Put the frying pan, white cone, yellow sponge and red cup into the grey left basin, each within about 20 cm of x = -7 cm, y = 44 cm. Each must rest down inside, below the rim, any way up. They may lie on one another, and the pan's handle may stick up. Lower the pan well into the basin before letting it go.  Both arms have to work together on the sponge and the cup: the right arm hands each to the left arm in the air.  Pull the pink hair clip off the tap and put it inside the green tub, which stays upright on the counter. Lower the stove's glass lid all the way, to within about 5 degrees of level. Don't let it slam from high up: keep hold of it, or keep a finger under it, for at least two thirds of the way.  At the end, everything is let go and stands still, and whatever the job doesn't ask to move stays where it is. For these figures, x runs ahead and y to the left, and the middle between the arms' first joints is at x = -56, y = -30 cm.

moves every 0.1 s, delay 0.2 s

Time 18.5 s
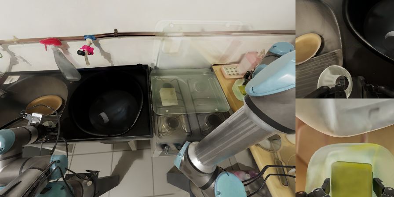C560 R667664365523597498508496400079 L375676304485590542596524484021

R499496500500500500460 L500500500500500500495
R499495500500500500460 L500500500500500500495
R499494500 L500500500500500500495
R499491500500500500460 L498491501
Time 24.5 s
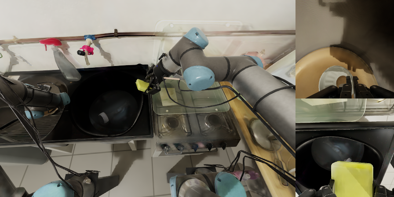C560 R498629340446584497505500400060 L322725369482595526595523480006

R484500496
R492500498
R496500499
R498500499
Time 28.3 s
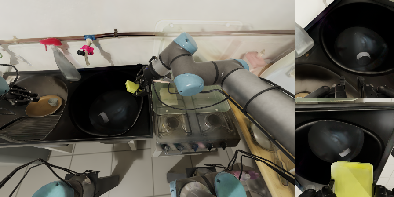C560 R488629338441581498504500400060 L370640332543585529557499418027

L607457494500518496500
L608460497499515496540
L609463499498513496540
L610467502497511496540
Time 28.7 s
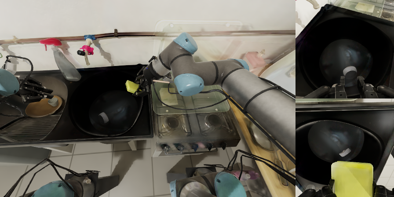C560 R488629338441581498504500400060 L395629330550584522542498409027

L610469504496509496540
L611473507494506496540
L612475510493504496529
L612476513492502496521
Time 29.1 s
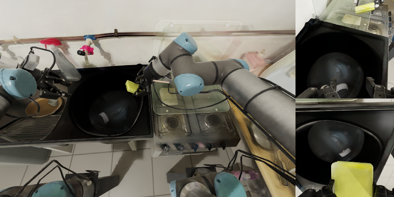C560 R488629338441581498504500400060 L421621331555582515533495406063

L613477514492501496521
L609479515492500496507
L605480515492500497500
L587484512494500497500
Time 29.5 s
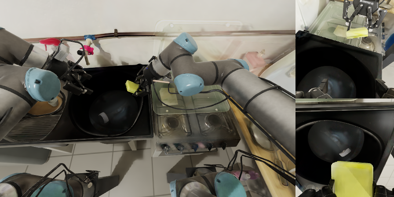C560 R488629338441581498504500400060 L448615334558581508531488406087

L571487510495500498500
L548491506497500499500
L529494504
L516496502
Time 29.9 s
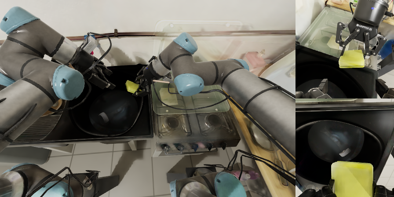C560 R488629338441581498504500400060 L470612337560580504531482407088

L508498501
L504498500
L502499500
hold
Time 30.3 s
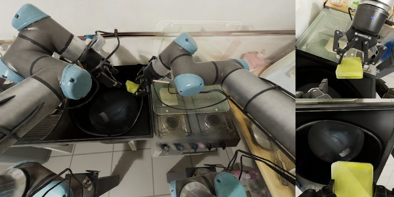C560 R488629338441581498504500400060 L475611337560580503531480407088

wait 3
L508511500
L516521501
L522531500
L526537500
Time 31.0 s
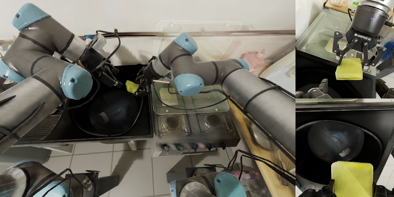C560 R488629338441581498504500400060 L476611337560580503531481407088

L525536500
L523533500
L517525500
L511517500
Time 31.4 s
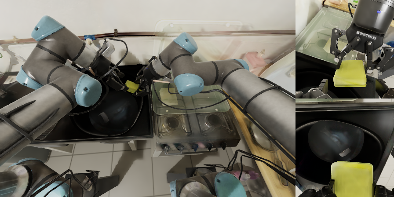C560 R488629338441581498504500400060 L482618338560580503531481407088

L506510500499500500460
L502505499499500500460
L500502499499500500460
L498500499
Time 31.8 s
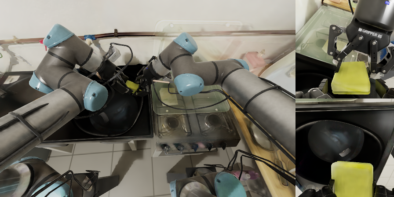C560 R488629338441581498504500400060 L485623338560580503531481407088

L498498499500500500460
L498498498500500499460
L498498498500500499460
L499498498500500500460
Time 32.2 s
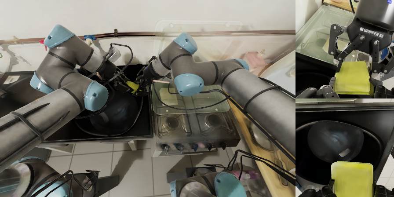C560 R488629338442581497504500400060 L485623338560580503531481407061

L499498498
L499498499
L499498499
L499498499
L499498499
L499498499
R500500501500500500528 L500498499
R500500501500500500528 L500498499
R500500501500500500528 L500498499
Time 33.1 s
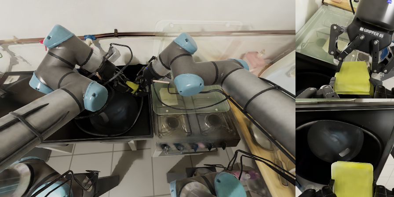C560 R487629337441581497505500400060 L485623338560580503531481407061

R500500501500500500528 L500498499
R508489502500500500527 L500498499
R516478502500500500514 L499498499
R534463502500502500460 L486500495
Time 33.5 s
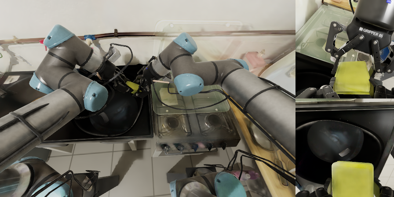C560 R487629338441581497505500400080 L485623338560580503531481407061

R549451502501505500460 L473501491
R569458500502513500460 L447506483
R586469498502520499490 L426510477
R599483497503527499460 L408514477500496501490
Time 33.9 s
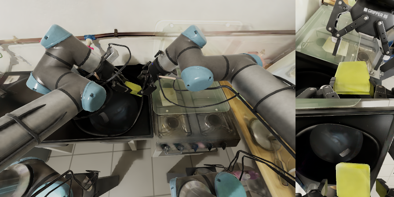C560 R494622338441581498503500400084 L482623337560580503531481407061

R607494495503532498474 L396518479500492502490
R611501494503534498488 L390522484500487503490
R613504494503536498493 L386525488500483504490
R615506494503537498500 L384527492500481505490
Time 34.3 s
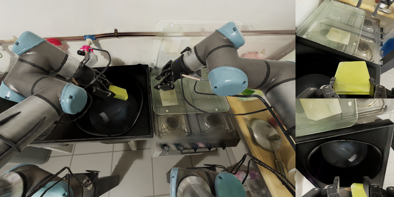C560 R517616338443581512483502402046 L462625332559580505533481408061

R615507494503537498500 L382528494500480505490
R616508493503537498500 L381528495500479506490
R616508493503537498500 L381528495501479506490
R616508493503537498500 L381529495500479506490
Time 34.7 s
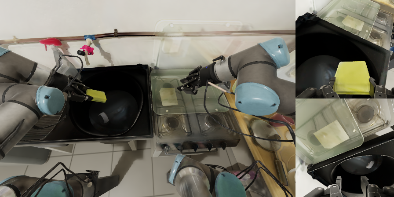C560 R545617337451582530454505411040 L434631331555582514547483414061

R616507493503537498500 L381529494500479506490
R616507493503537498500 L381529495501478506490
R616507493504537498500 L380528495501478506490
R617507493504537498500 L380528496501478506490
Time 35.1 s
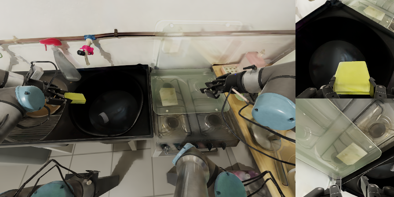C560 R573619335464582546429508430040 L406638330548585523563486423061

R617507492504538498500 L380528496501478506490
R617508490503537498500 L380528496501479506490
R616509487503537498500 L380528496501479506490
R615512483503536498500 L380528496500479506490
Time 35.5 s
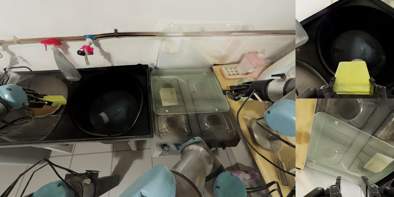C560 R601620334482580557411511456040 L377644330539587532576490436061

R614514479503535498500 L380528495500479506490
R612517475503534499500 L383532499500479506490
R611520471503534499500 L387535502500479506490
R610523466503533499500 L394542510499480505490
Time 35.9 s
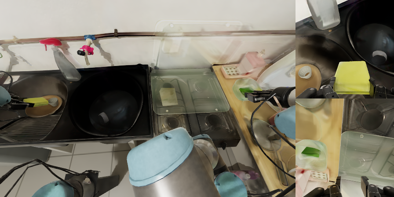C560 R629623330501579561402514484040 L349651330528588538587494450061

R608525463503532498500 L401548517499481505490
R604525462503531498500 L410557527498483504490
R599525462503529498500 L418564534498484503490
R582521467502524499500 L427573544497486503490
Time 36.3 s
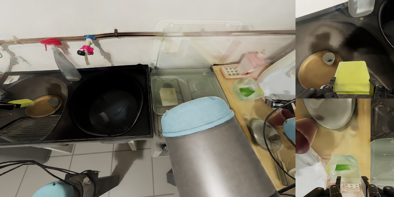C560 R656628323519577560402515512040 L323660332518589542594498465060

R566518473502519499500 L435579551496487502490
R544512481501513500500 L441585556496488502490
R527507488501508500500 L446588560496489501490
R514503494500505500500 L457593557497491501490
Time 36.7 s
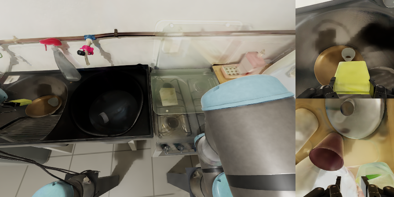C560 R676633315532576556407515533040 L305676342510591541597499477060

R507501497 L467596552497493501490
R503500499 L479587541498495501490
R502500499 L487578532499497500490
L493563522
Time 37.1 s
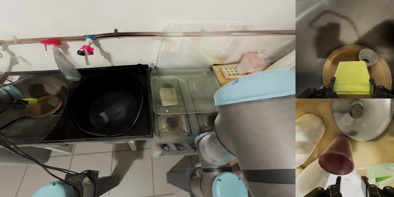C560 R681634313535576555409515538040 L294697356506592539599499485060

L496551516
L498535510
L499522505
L500512503
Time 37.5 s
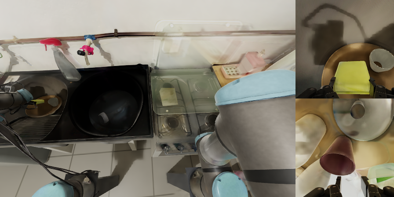C560 R681634312536576554409515538040 L292713362506592539599499487060

L500507501
L500504500
L500503500
L500502500
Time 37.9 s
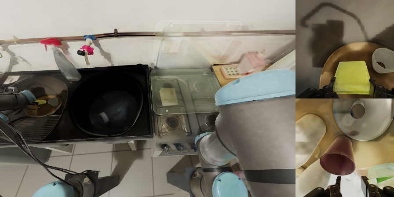C560 R681634312536576554409515538040 L292717364506592539599499487060

hold
hold
hold
hold
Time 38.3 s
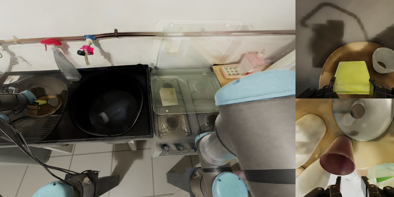C560 R681634312536576555409515538040 L292718364506592539599499487060

hold
R502508507 L500500500500500500520
R504516513 L500500500500500500520
R507529520 L500500500500500500520
R508540525 L500500500500500500520
R508543522 L499488495500500500515
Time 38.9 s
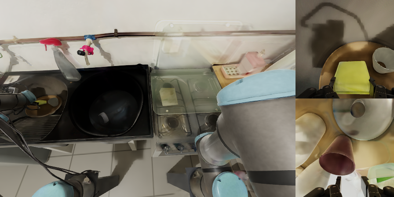C560 R682635314536576555409515538040 L292718364506592539599499487063

R507542517 L498476490
R506537512 L502453480500502500500
R505532508 L505434471500503500500
R504523505 L523423465501510500500
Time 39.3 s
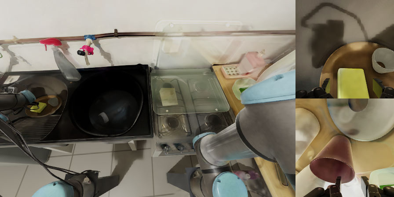C560 R684645319536576555409515538040 L292716363506592539599499487080

R502515503 L538417461502515499500
R501509502500500500460 L553416459503521499500
R500506501500500500460 L563417458504524498500
R500504501500500500460 L569418458505526498500
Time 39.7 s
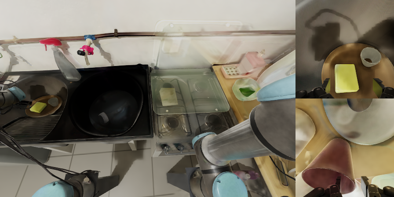C560 R685651320536576555409515538040 L296699356508592539598499480080

R500502500 L573418457505527498500
R500502500500500500467 L572422459505527498500
R500501500500500500481 L570424460504527498500
R500500500500500500493 L559438467504522499500
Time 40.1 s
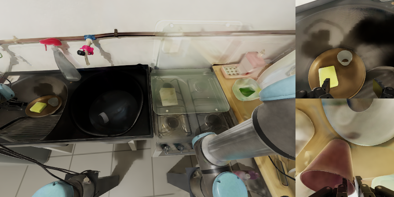C560 R685652321536576555409515538013 L311679346518590539592499460080

R500500500500500500493 L548449473503518499500
R500500500500500500493 L533466482502512499500
L521480489501507499500
R498491499 L512489494501504499500
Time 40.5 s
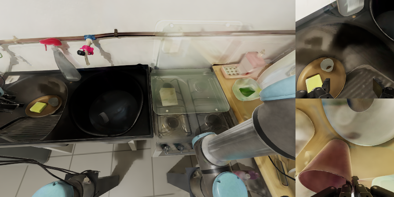C560 R685652321536576555409516538007 L326663338526589538582500443080

R497483499 L506495496
R495470498 L503497498
R495458497 L502499498
R495458497
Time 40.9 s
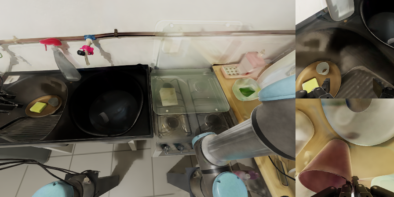C560 R685651320536576555409515538007 L329659336529588537580500440080

R495461497
R497471498
R498481498
R499488499
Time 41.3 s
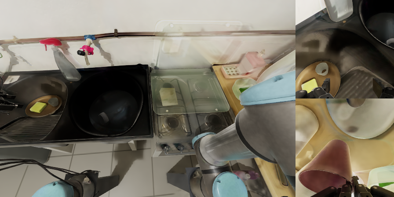C560 R683642320536576555409515538007 L330659335529588538579500439080

R500493499
R501495499
R501496500
R501497500
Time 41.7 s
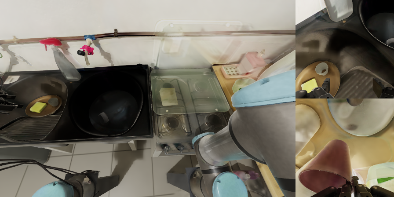C560 R683639320536576555409515538007 L330659335529588538579500439080

R501498500
hold
hold
hold
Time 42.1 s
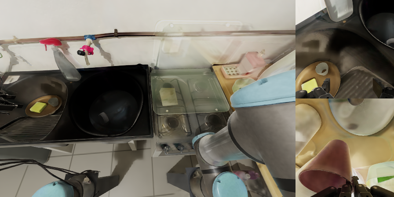C560 R683638320536576555409516538007 L330659335529588538579500439080

hold
R487498505 L512494499500503500460
R474495509 L524487498500506500460
R449490519 L549475495500511499460
R429486526 L569465492501515498490
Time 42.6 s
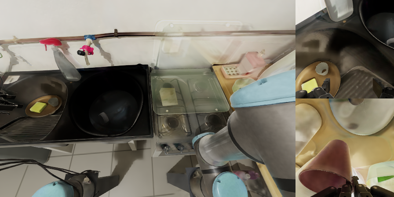C560 R683637320536576555409516538007 L330659335529588537579500439080

R411484529500497501493 L586457490501519498476
R400483529500494500493 L596452489502521497492
R392485524500488500493 L602449488502523497500
R387487518500482500493 L605448487502523497500
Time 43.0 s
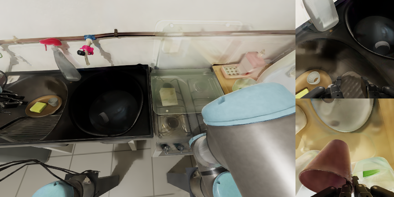C560 R668634326536576555409516537007 L344651334534588534572499430040

R384491509500474500493 L607448487502523497500
R381494502500468501493 L607449487502523497500
R380497496500463501493 L608452489501523497500
R379498493500460501493 L608454491501522497500
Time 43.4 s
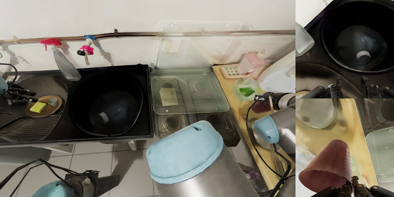C560 R642630331528576559404516524007 L369639331542586528557499418040

R378499491500458500493 L609458494500521497500
R378499490501458500493 L610461497499520497500
R377499489501457500493 L611466500498518497500
R377499488501457500493 L612469503498517498500
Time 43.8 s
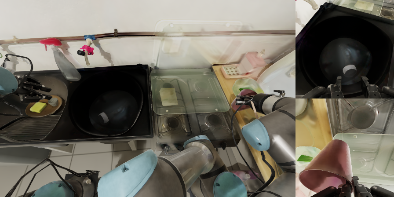C560 R613629330507576565401516493007 L395627330548585521541499409040

R378498488500457500493 L613474507497516498500
R378497488500457500493 L614476510497515498500
R379497487500457500493 L615481514496514498500
R379497486500457500493 L616484517495513498500
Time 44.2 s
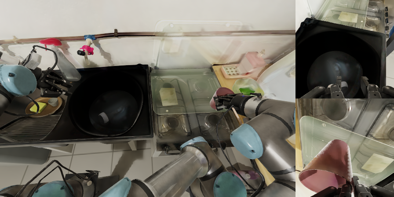C560 R583629328484576563410516458007 L422620330552584512527496404040

R379497486500457500493 L616486519495512499500
R379498486500457500493 L617488520494512499500
R379498486500457500493 L613489520494511499500
R379498486500457500493 L610490519494511499500
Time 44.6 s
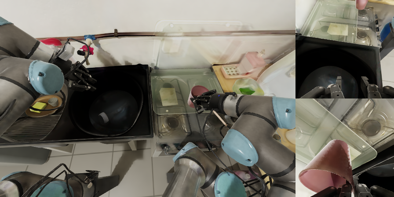C560 R554628325462576554431516429007 L449616334554584502516492402040

R379498485500457500493 L591492516495509499500
R379498485500457500493 L575493512496507499500
R383498486500459500493 L550495508498505499500
R387499486500460500493 L531497504499503499500
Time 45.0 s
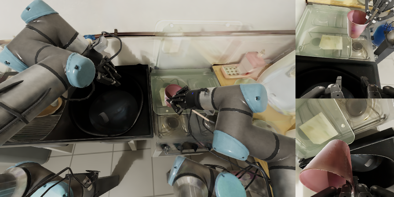C560 R525627323446576537461516409007 L475614339555583494508487401040

R405500488500467500493 L517498502
R423500490500473500493 L508499501
R448501493500482500493 L504499500
R468501496500489500493 L502499500
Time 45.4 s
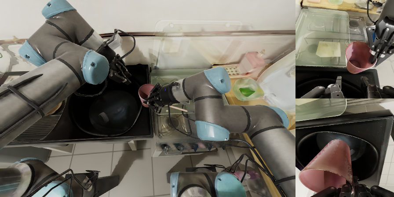C560 R499627320437576517492516402007 L484613340555583491505486401040

R483501498500494500493
R491500499
R496500499
R498500500
